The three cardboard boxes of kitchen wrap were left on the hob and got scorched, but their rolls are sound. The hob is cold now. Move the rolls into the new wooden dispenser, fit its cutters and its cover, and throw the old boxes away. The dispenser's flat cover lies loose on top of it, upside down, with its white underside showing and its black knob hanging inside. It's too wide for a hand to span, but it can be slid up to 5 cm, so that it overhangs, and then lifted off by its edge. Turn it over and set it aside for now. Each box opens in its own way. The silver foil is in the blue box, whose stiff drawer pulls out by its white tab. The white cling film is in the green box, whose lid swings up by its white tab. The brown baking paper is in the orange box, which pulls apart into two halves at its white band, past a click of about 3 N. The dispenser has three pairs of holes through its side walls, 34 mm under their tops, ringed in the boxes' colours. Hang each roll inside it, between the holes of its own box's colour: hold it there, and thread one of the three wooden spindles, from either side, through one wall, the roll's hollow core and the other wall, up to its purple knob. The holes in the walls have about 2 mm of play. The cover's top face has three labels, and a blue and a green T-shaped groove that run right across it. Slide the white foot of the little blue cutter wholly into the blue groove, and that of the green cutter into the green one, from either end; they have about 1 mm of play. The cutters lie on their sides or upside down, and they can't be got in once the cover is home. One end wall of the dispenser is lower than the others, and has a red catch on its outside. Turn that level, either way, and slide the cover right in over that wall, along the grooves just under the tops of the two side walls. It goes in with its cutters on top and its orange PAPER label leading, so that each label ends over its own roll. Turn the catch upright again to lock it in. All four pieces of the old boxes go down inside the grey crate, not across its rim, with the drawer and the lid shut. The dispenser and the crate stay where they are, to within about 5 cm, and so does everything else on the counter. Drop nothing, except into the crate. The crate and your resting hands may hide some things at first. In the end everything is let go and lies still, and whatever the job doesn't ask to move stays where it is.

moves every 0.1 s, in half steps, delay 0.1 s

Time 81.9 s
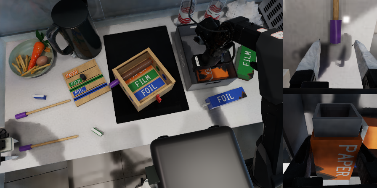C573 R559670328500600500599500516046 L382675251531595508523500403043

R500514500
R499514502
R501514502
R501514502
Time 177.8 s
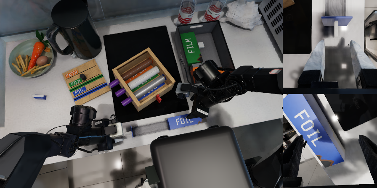C573 R546668288473596492526515595072 L480676266563577513520500402031

R526512482512466501500
R526512482510466501500
R517508490506482500500
R515508492504486499500
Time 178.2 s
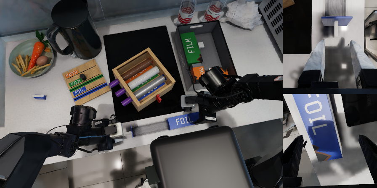C573 R550670285473596493504508600072 L480676266563577513520500402031

R513506491506480500500
R515506490506480500500
R510504494504488499500
R510504494504490499500
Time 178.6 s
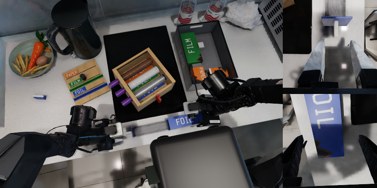C573 R552671283474596494491504600072 L480676266563577513520500402031

R512506495506486500500
R514506493506484500500
R512506493504486499500
R507504496502492499500
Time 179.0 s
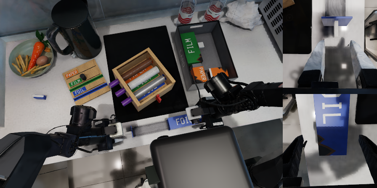C573 R554672281474596495480500598072 L480676266563577513520500402031

hold
hold
hold
hold
hold
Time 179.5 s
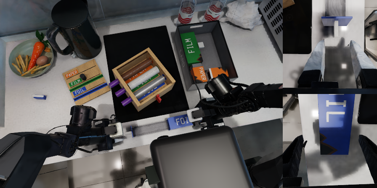C573 R554672281474596495479500598072 L480676266563577513520500402031

hold
R498516501 L510512501
R494528500 L518522503
R492534498 L523526500
R495528495 L518524494
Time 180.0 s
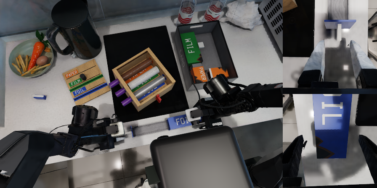C573 R553676282474596496479499598072 L482678268563576514521501402031

R497522495 L516520496
R497518495 L513518497
R495518495 L513516497
R495518497 L513516497
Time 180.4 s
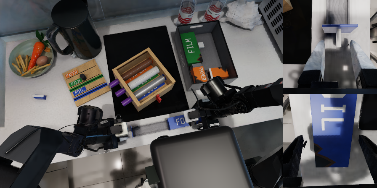C573 R553679282474596496479499598072 L484680268563576514521501402031

R497518497 L513516497
R497516497 L513516497498500499500
R497510495498500499460 L509512496498500499469
R499506496498500499460 L503508495498500499469
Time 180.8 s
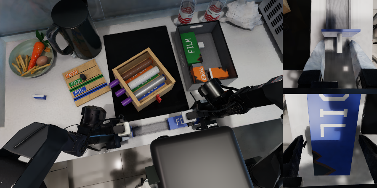C573 R552682282474596495479499598059 L486682268563576514521501402017

R499502498500500500460 L503504497498500501483
R499502498500500500460 L503502497498500501495
R499502498500500500460 L503502497500500500495
R499502498498500499460 L503502497500500500495
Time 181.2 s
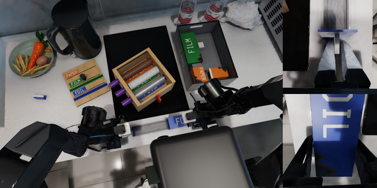C573 R552682282474596495479499598046 L486682268563576514521501402005

L503502497
hold
hold
hold
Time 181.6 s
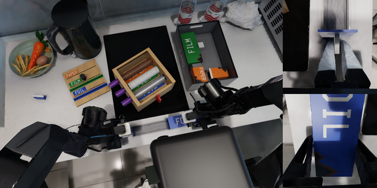C573 R552682282474596496479499598046 L486682268563576515521501402005

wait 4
R497500497 L510498501
R493496496 L522496504
R486498492 L541496509
R479498494 L555498513
R472498497 L566498518
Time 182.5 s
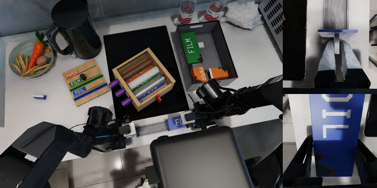C573 R551682280476597494479500598046 L493682268563576514521500402006

R469498498 L570498519
R477498500 L546498514
R480498499 L540498513
R478498498 L541496515
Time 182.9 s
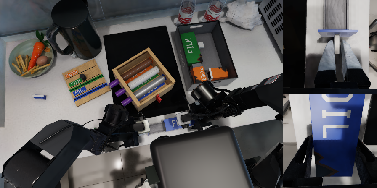C573 R548682279476597494479500598046 L503682270563576514521500402006

R476498498 L544498514
R481498501 L528498512
R483498502 L522498510
R482498499 L520496510
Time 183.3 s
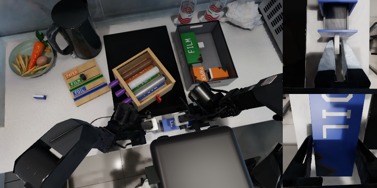C573 R546682279476597494479500598046 L509682271563576514521500402006

R482498499 L522496510
R484498500 L520498510
R485498502 L516498509
R485498502 L514496508
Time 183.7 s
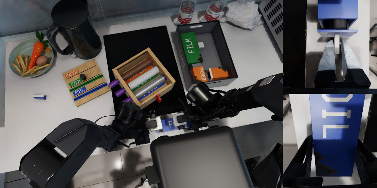C573 R545682279476597495479500598046 L512682272563576514521500402006

R485498500 L516496509
R485498500 L516496509
R487498501 L511498507
R487498501 L507496506
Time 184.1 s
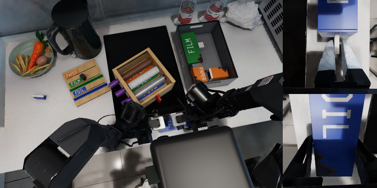C573 R544682279476597494479500598046 L514682273563577513521500402006

R487498501 L507498506
R487498501 L507498506
R487498501 L507496506
R487498501 L505498505
R487498501 L505498505
R487498501 L507498504
R494498500499500502490 L507498504501500498521
R500500500 L505498505501500498521
L505496505500500500515
L499492510
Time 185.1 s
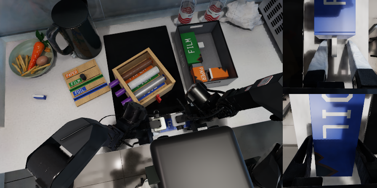C573 R544682279476597494479501598046 L515683272563577513520499402025

R508470508500502500490 L477476502
R519444513 L450464493
R526428528502514501490 L435460495499490504536
R525426540504524501490 L433466496493484511536
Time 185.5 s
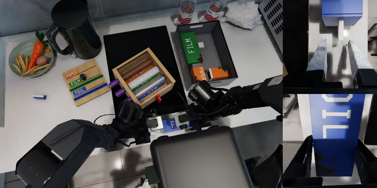C573 R548675279478597493482503598046 L509678272562577514522500402039

R525436540501524498490 L439472496493484512522
R529436537501526498490 L442476499493480512505
R534434536501530498490 L443480497490478514500
R531438531501526498490 L449484497490482514500
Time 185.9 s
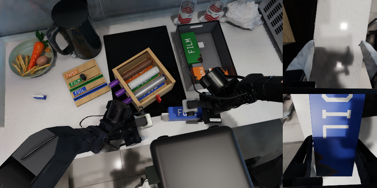C573 R554664285480598495501505600046 L498675271553584516535496406061

R533438530503526497490 L449484499490480516500
R538436527501530496490 L444484500489478518500
R533442523502526499490 L454484502493482512500
R531450531505530497490 L448484503492478514500
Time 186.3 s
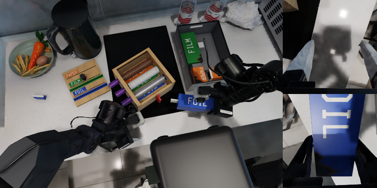C573 R561653290483598498519505598046 L488673270541590514547493412061

R535454538503536495490 L434488501489472520500
R534462552504538493490 L427488501486470521500
R529472562506540493490 L429490502486470521500
R525490571506540491490 L430496500486472521500
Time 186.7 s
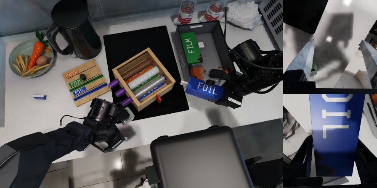C573 R567647299487599504545503589046 L475672269525596512564492424061

R524502575506538491490 L428500499486472521500
R521510576506538493490 L428502497486472521500
R522512574508538494490 L430504498486472521500
R516506550507522496490 L455502498493482512500
